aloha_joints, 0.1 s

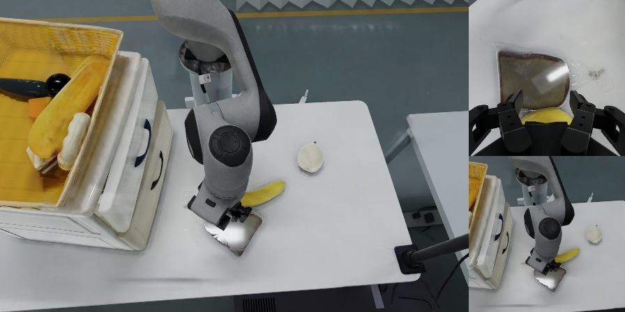R joints -5 38 21 -95 -22 131 7, 668 144 109, 2 -6 -100, -43 -90 4, 60. Camera 909 195 865, -47 -5 -88, -11 99 1
[-0.086, 0.670, 0.366, -1.667, -0.382, 2.282, 0.114, 0.70]

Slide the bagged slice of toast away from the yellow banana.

[-0.085, 0.760, 0.387, -1.582, -0.344, 2.268, 0.094, 0.70]
